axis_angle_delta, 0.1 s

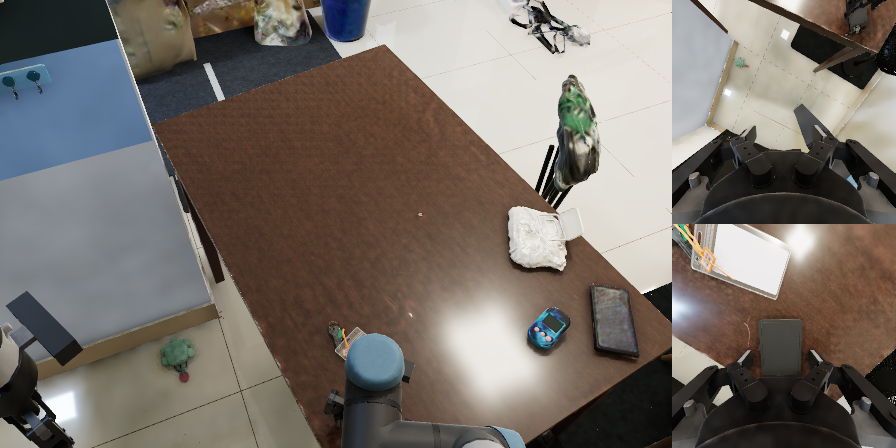R 393 -154 15, 0 -1 -100, -40 -92 1, 85. L 324 254 301, -2 2 -100, -65 -76 0, 85. Camera 103 -97 967, 61 -1 -79, -2 -100 0

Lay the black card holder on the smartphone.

right position: 0.0 0.0 0.0; rotation: 0.00 -0.73 0.68 0.1; gripper: 8.1
left position: 0.0 0.0 0.0
